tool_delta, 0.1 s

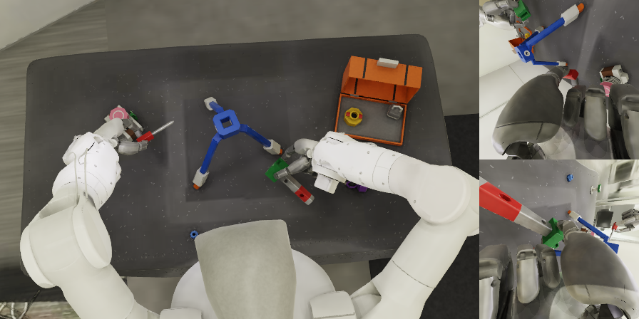R 104 1430 326, -59 67 -44, -33 -70 -63, 37, tips -50 -75 197, -47 -119 196, -23 -77 97, -4 -81 91, 15 -88 82. L -237 1338 387, 57 82 3, -59 39 70, 14, tips -41 86 194, -40 109 194, -21 75 100, -1 76 94, 18 83 84. Camera 1538, 0 97 24, 100 0 0

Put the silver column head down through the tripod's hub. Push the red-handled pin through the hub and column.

R498502499496498504486i500500500 L492489504504501503486t500500500i500500500m500500500r500500500
